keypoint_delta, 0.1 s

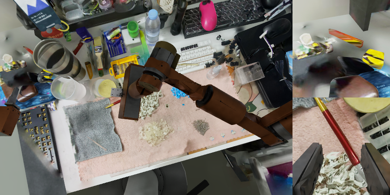R -93 605 89, -33 94 4, 13 0 99, 27. L -506 565 105, 1 36 93, 100 3 -2, 84. Camera 694, -2 99 14, 100 2 0

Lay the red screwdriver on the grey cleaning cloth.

R537505555502498484492498494 L499498502495499499504500499
